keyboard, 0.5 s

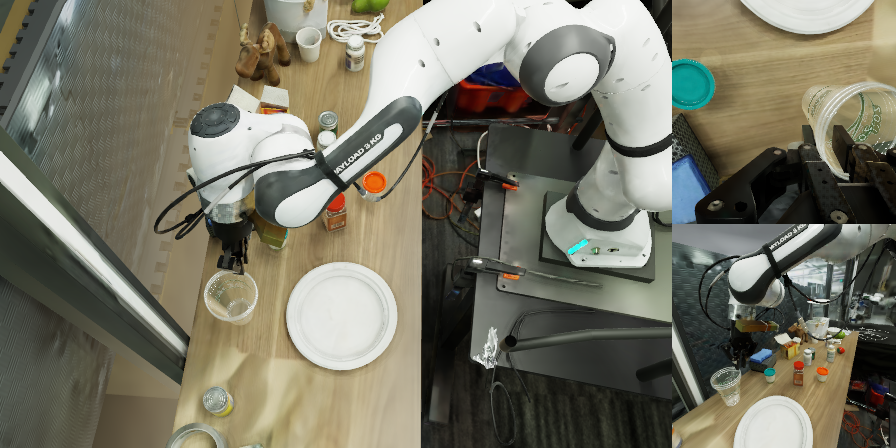R -174 966 384, -3 97 -23, -16 -23 -96, 18. Camera 1105, 0 90 43, 100 0 0

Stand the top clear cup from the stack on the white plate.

> d1
